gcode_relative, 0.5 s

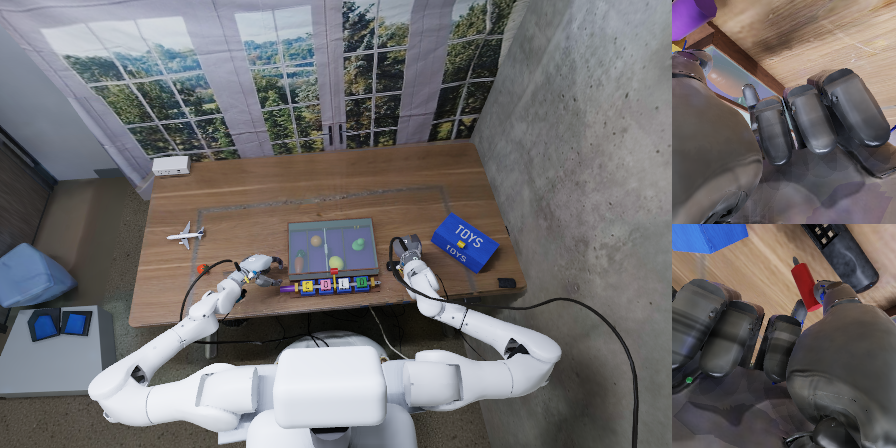R 482 -256 110, 15 -30 -94, -99 2 -16, 13, tips -40 -156 238, -39 -176 238, -15 -141 140, 8 -146 132, 23 -149 128. L 425 192 74, 3 -35 -94, 100 8 0, 39, tips -64 137 233, -64 185 233, -27 144 136, -6 144 133, 13 147 129. Camera -112 -8 1353, 51 0 -86, 0 -100 0

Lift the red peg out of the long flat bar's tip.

T1 G91 G1 X77.4 Y-20.7 Z-64.7 A-21.2 B7.2 C9.4 S0.0
T2 G91 G1 X0.0 Y0.0 Z0.0 A0.0 B0.0 C0.0 S38.3
